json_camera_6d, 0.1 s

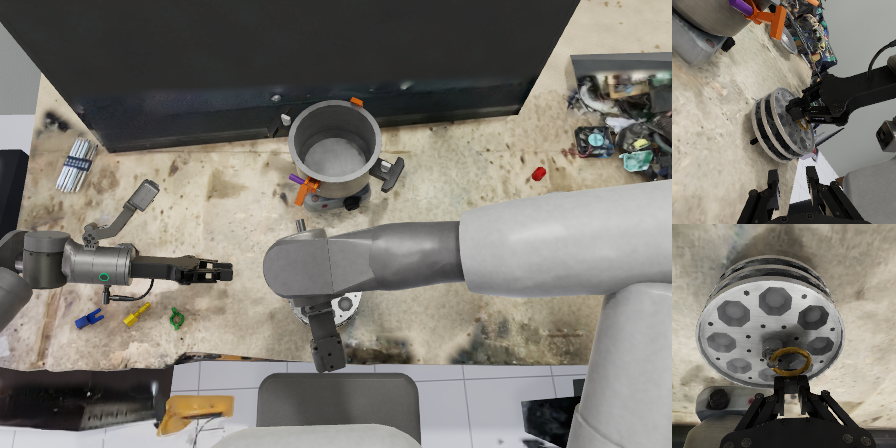R -42 74 775, -6 11 99, -96 26 -9, 13. L -175 76 762, 97 8 24, 22 18 -96, 26. Camera 849, 0 -34 -94
{"right": {"position": [-0.042, 0.074, 0.775], "rotation": [0.264, 0.961, -0.087, -0.962, 0.256, -0.091], "gripper": 0.013}, "left": {"position": [-0.175, 0.076, 0.762], "rotation": [0.124, -0.979, -0.160, 0.220, 0.185, -0.958], "gripper": 0.026}}

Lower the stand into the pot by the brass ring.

{"right": {"position": [-0.043, 0.074, 0.775], "rotation": [0.305, 0.949, -0.083, -0.949, 0.296, -0.105], "gripper": 0.011}, "left": {"position": [-0.175, 0.075, 0.762], "rotation": [0.124, -0.979, -0.161, 0.220, 0.186, -0.958], "gripper": 0.026}}
